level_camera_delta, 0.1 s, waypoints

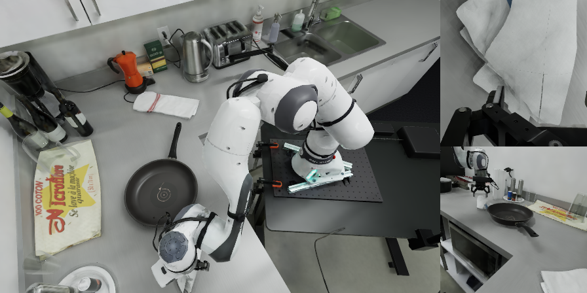R -109 929 108, 1 100 0, 99 -1 -14, 85. Camera 1218, 0 83 56, 100 0 0

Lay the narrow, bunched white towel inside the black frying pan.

R494514493500500501499
